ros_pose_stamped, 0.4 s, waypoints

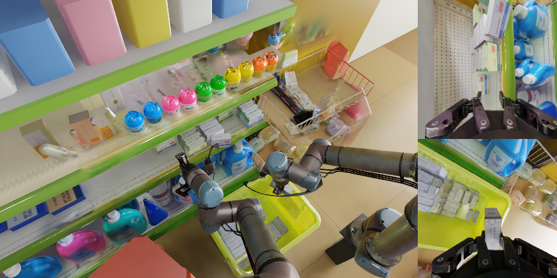R 368 -124 454, -9 -33 -94, 39 -88 27, 34. L 655 257 627, 85 -3 -52, -52 3 -85, 46. Camera 111 465 1584, 49 -32 -81, -54 -84 0
right_pose: {position: {x: 0.3684, y: -0.1244, z: 0.4540}, orientation: {x: 0.966, y: 0.191, z: -0.077, w: 0.157}}
right_gripper: {position: 0.0342}
left_pose: {position: {x: 0.6546, y: 0.2566, z: 0.6267}, orientation: {x: -0.602, y: 0.632, z: -0.349, w: 0.341}}
left_gripper: {position: 0.0464}

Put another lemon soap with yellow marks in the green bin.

right_pose: {position: {x: 0.3678, y: -0.1249, z: 0.4544}, orientation: {x: 0.967, y: 0.188, z: -0.076, w: 0.154}}
right_gripper: {position: 0.0002}
left_pose: {position: {x: 0.6968, y: 0.2617, z: 0.6300}, orientation: {x: -0.607, y: 0.625, z: -0.351, w: 0.343}}
